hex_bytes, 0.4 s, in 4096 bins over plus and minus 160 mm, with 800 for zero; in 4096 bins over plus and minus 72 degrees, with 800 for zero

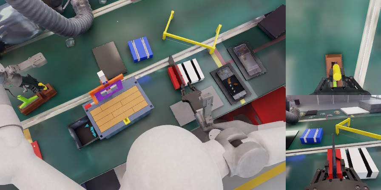R 197 938 324, -35 16 92, 94 1 35, 25. L -457 923 324, 23 96 18, 63 -1 -78, 16. Camera 1037, 0 96 29, 100 0 0

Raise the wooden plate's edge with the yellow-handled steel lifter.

800800800800800800A2E8057F57F8800800800FFF
